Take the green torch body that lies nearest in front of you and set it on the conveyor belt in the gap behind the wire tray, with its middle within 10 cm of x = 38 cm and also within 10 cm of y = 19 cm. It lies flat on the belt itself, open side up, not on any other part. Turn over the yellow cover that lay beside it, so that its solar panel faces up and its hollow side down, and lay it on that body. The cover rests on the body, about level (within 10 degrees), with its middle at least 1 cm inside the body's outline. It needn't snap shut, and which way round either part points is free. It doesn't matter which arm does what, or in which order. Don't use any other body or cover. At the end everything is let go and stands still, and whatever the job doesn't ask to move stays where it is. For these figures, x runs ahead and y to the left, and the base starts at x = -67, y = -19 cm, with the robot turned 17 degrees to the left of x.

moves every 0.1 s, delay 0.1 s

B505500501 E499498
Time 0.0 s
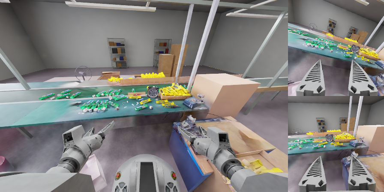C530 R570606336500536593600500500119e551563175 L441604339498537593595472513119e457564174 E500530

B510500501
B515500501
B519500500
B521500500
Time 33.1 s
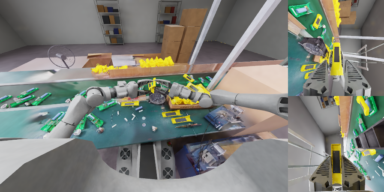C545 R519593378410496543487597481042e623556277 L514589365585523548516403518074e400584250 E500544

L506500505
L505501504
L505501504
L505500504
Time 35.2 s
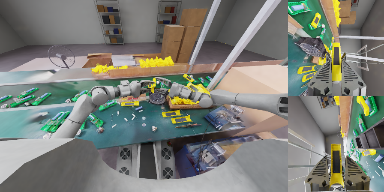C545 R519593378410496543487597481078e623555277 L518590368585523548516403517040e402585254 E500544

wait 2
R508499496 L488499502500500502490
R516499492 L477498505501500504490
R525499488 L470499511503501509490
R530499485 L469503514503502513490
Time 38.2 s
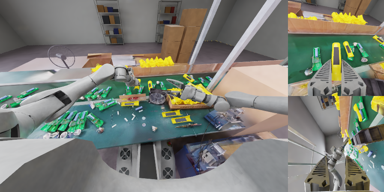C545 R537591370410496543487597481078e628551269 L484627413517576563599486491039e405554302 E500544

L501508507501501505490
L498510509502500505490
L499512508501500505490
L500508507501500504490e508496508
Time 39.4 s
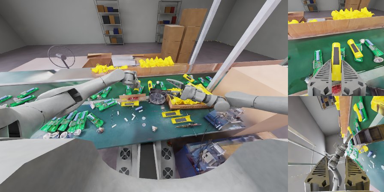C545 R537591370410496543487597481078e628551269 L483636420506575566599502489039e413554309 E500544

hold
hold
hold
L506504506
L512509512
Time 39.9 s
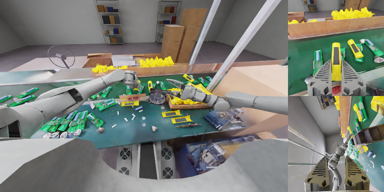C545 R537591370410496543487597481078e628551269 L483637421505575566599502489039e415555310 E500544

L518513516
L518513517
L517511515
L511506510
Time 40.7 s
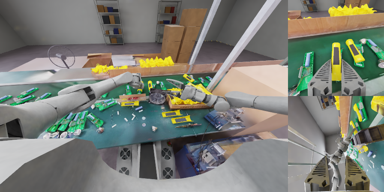C545 R537591370410496543487597481078e628551269 L491645429506575566599502489039e426555314 E500544

L501509499
L501506499
L501506499
L500507499
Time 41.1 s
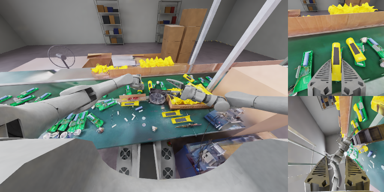C545 R537591370410496543487597481078e628551269 L491648429506575566599502489039e427556314 E500544

L500507499
L500507499
L500505499
L500503499
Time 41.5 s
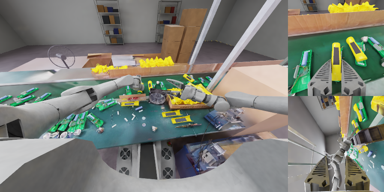C545 R537591370410496543487597481078e628551269 L491650429506575566599502489039e428557314 E500544

hold
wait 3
L500501499500500501531
L500500499500500501531
L500500499500500500530
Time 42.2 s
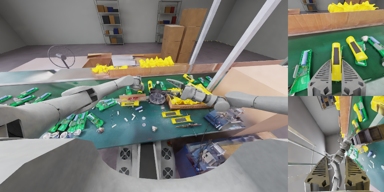C545 R537591370410496543487597481078e628551269 L491651429505575566599502489051e428557314 E500544

L500500500500500500507
hold
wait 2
L499494496
L499488493
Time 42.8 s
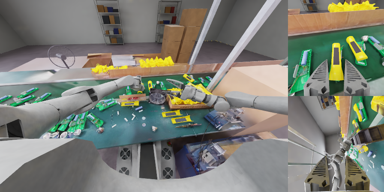C545 R537591370410496543487597481078e628551269 L491650429505575566599502489069e428557314 E500544

L498481487
L498477484
L498469482
L498463482
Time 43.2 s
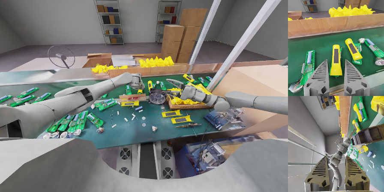C545 R537591370410496543487597481078e628551269 L491641424505575566599502490069e422556313 E500544

L497459482
L497459483
L498475490
L494481505
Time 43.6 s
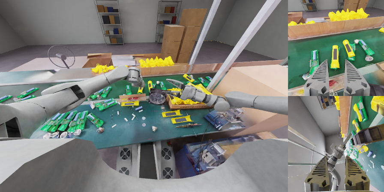C545 R537591370410496543487597481078e628551269 L491628416506576565599502489069e416551312 E500544

L497494504
L500499500
hold
hold
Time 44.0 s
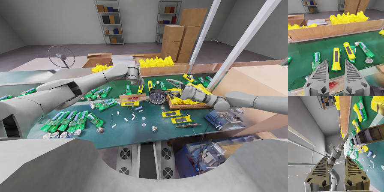C545 R537591370410496543487597481078e628551269 L490625417505575566599502489069e414548312 E500544

hold
hold
hold
hold
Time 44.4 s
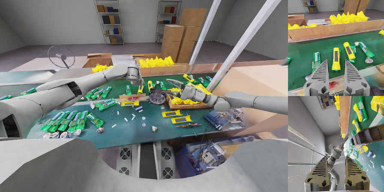C545 R537591370410496543487597481078e628551269 L490625417505575566599502489069e414548312 E500544

hold
hold
hold
hold
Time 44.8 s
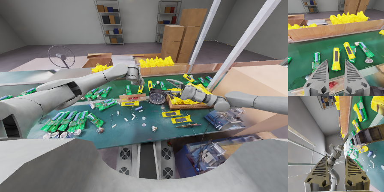C545 R537591370410496543487597481078e628551269 L490625417505575566599502489069e414548312 E500544

hold
hold
hold
hold
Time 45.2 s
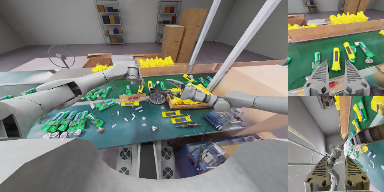C545 R537591370410496543487597481078e628551269 L490625417505575566599502489069e414548312 E500544

done
